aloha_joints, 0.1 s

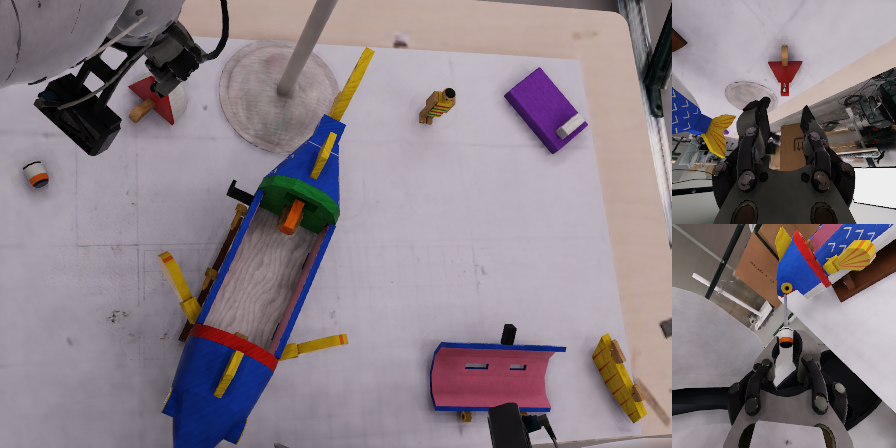R joints -98 -40 28 -90 -49 -31 -28, 94 -44 119, 29 94 -16, 65 -32 -69, 18. L joints 6 -74 33 -51 173 9 35, 530 148 115, 19 -18 -97, 69 72 -1, 39. Camera 147 199 852, 26 -28 -92, -8 -96 27
[0.106, -1.286, 0.576, -0.883, 3.011, 0.153, 0.606, 0.32, -1.706, -0.699, 0.494, -1.563, -0.859, -0.545, -0.497, 0.15]

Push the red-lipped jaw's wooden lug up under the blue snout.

[0.153, -1.331, 0.581, -0.795, 3.015, 0.186, 0.593, 0.33, -1.706, -0.699, 0.494, -1.563, -0.859, -0.545, -0.497, 0.00]
